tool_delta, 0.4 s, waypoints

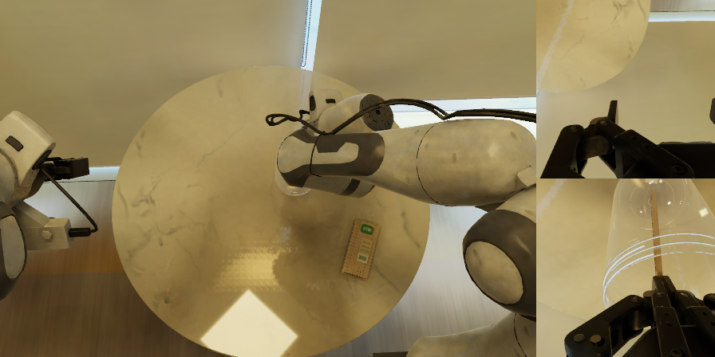R 55 984 531, -38 89 27, -58 0 -81, 5. L -350 705 350, -2 85 52, -100 0 -5, 87. Camera 1117, 0 91 42, 100 0 0

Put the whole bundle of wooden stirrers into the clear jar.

R500500498500499501515 L500500500500500500501
